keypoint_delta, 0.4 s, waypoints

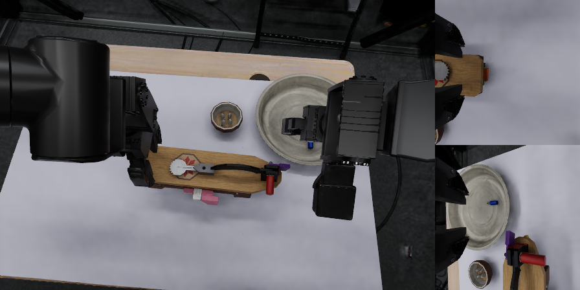R 173 588 293, 4 92 40, -99 -1 11, 37. L -125 622 245, 6 100 1, 9 -2 100, 43. Camera 759, 0 91 41, 100 0 0

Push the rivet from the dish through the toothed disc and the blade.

R524559496505495512496495513 L500500500501500504500500495
